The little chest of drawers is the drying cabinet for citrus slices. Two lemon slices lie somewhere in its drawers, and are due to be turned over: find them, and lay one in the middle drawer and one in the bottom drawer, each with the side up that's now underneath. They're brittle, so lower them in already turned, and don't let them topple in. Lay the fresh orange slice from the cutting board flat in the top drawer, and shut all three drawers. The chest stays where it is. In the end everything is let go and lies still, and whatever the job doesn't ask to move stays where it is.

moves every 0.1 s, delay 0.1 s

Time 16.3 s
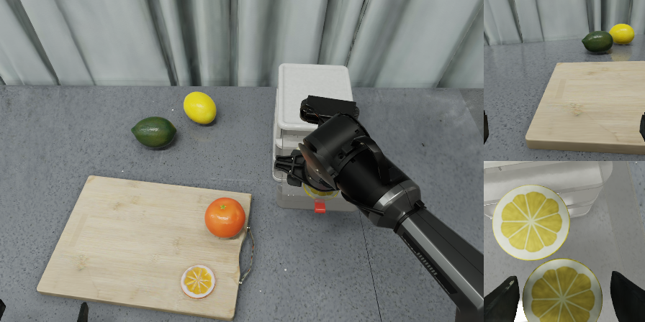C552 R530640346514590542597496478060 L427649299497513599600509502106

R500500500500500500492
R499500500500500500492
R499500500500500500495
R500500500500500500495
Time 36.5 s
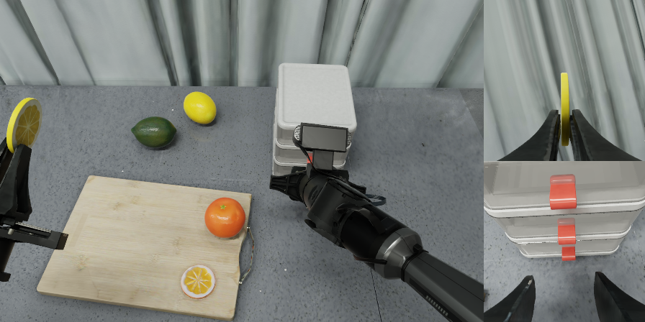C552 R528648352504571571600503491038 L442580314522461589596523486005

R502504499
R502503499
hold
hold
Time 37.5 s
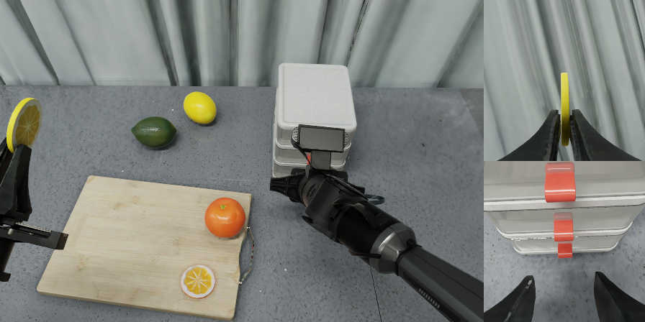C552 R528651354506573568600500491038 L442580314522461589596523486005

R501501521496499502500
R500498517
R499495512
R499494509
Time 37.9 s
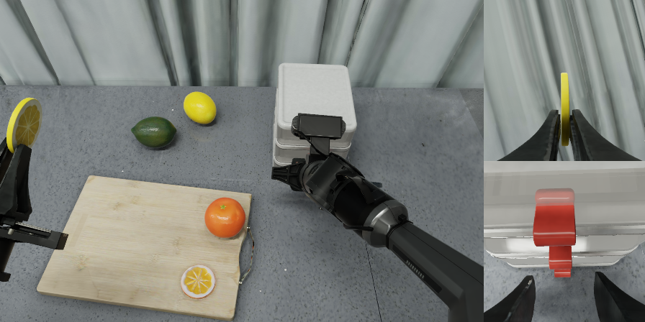C552 R529653359506577563600499492038 L442580314522461589596523486005

R499493506502500502495
R498493504502500502495
R498492503502500503492
R498492503502500503493
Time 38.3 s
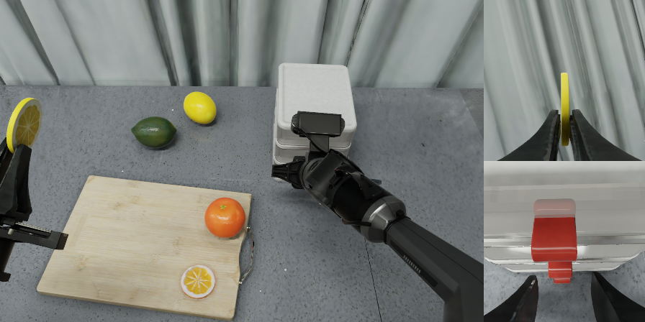C552 R529654360506577563600499492033 L442580314522461589596523486005

R498492503502500503500
R498492502
R498494502
R498495501
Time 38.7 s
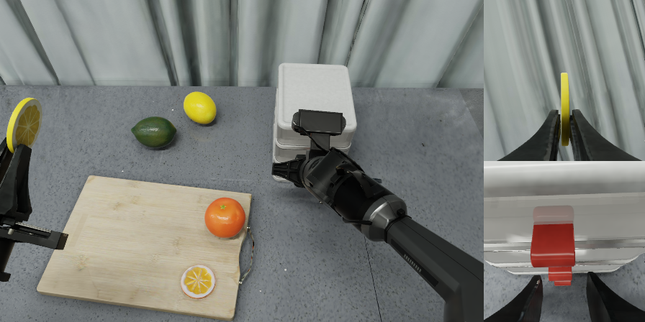C552 R529653361505577563600500492028 L442580314522461589596523486005

R498495501
R499496501
R500497500
hold
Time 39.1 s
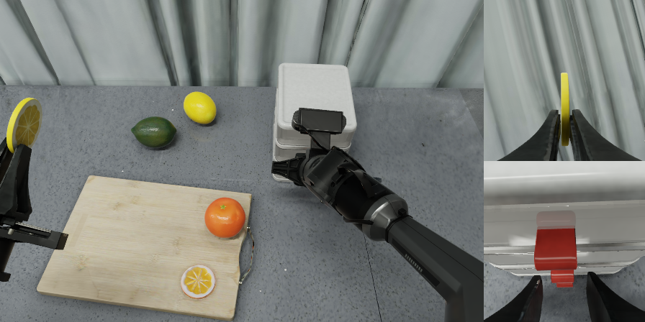C552 R529652361504577564600501492028 L442580314522461589596523486005

hold
hold
hold
R500501500500500499495
R500501500499500499495
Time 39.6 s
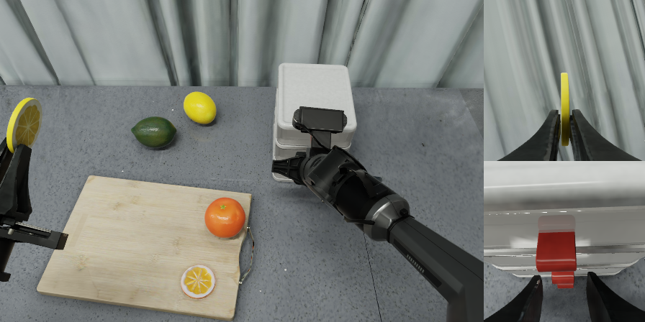C552 R529651361504576565600501492026 L442580314522461589596523486005

R500501500500500500495
R500501500500500499495
R500501500499500500495
R500501500500500500495
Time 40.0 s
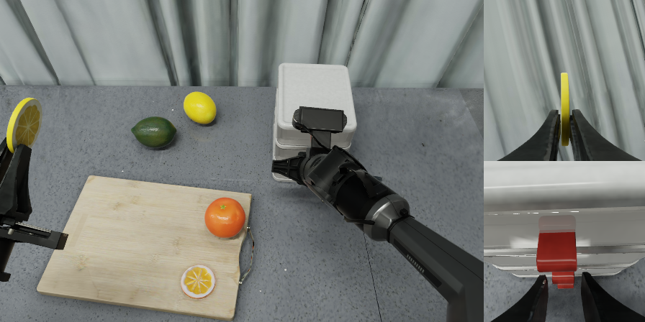C552 R529651361504576565600501492019 L442580314522461589596523486005

R500501500500500500495
R500501500500500500495
R500501500500500500495
R500501500500500500495
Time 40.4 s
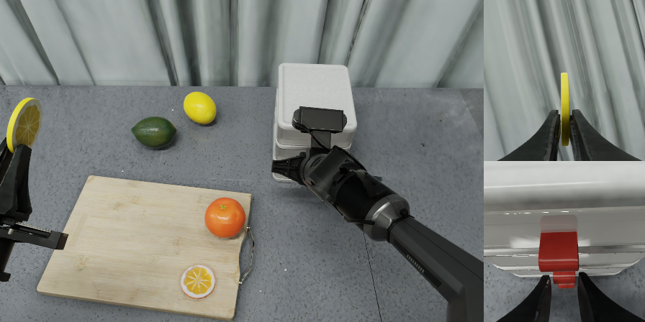C552 R529651361504576564600501493015 L442580314522461589596523486005

R500501500500500500495
R500501497500500500509
R500501494
R500502486
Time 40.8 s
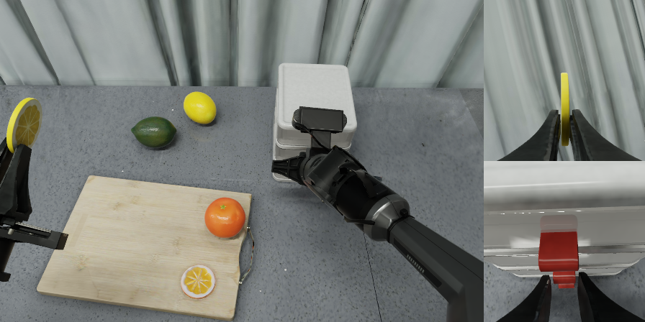C552 R529651361504576565600501493015 L442580314522461589596523486005

R499502478
R499503474
R499503473
R499503476
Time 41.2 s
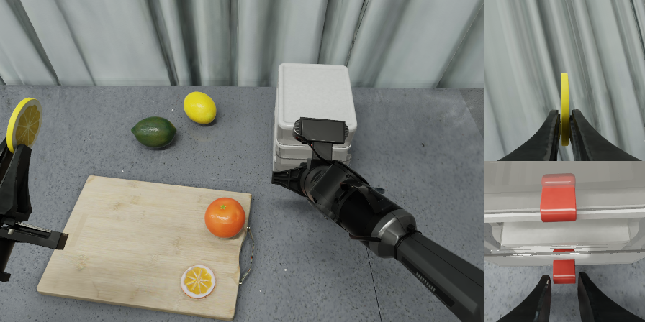C552 R529651355504576565600501493015 L442580314522461589596523486005

R499503479
R499503485
R500503490
R500503494
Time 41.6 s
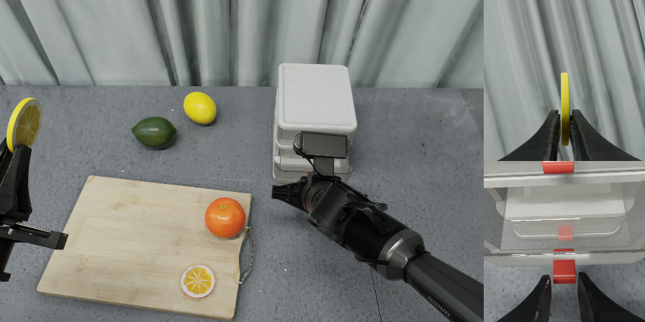C552 R528651349503576565600502493015 L442580314522461589596523486005

R500503496
R500503498
R500503498
R500503498
R500502498
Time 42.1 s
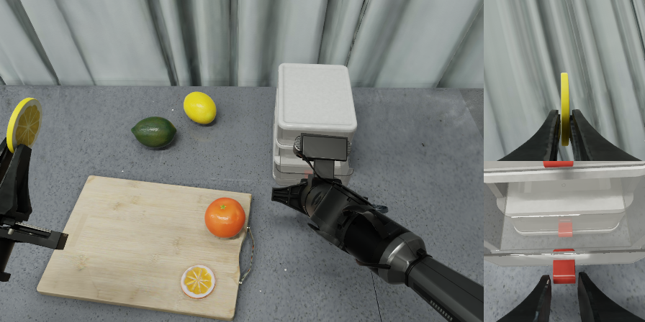C552 R528651348503576565600502493015 L442580314522461589596523486005

R500502499
R500502499
R500502499
R500502499
R501502499
R501502499
R501502500
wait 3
R500501499499501499517
R501501499499501499517
